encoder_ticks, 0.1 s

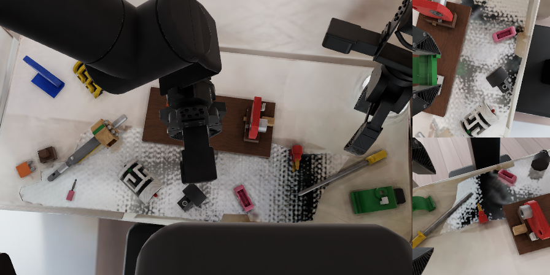R joints -125 -25 159 -105 -90 33 42, 322 -212 130, -42 13 -90, 84 -31 -44, 101. L joints 55 166 33 -123 17 5 -35, 298 71 124, -7 -2 -100, -21 98 0, 44. Camera 135 36 855, 21 2 -98, 9 -100 0
625,1762,3851,858,1021,2422,2527,101,2675,3938,2428,644,2242,2107,1655,44

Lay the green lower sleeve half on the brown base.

625,1762,3851,858,1021,2422,2527,100,2732,3977,2469,700,2196,2082,1623,0
